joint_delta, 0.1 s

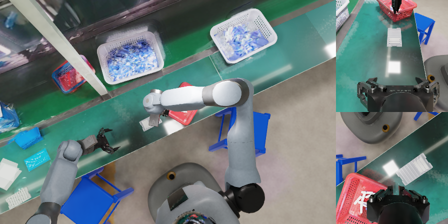R joints -128 -64 72 94 21 -7 -56, 466 -160 85, 0 -10 -100, 69 72 -7, 16. L joints -33 -47 96 -77 -53 0 49, 499 123 50, -5 -57 -82, -100 9 0, 103. Camera 229 -44 1303, 19 -12 -98, -55 -84 0

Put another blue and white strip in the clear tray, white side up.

R503578494466596430467501
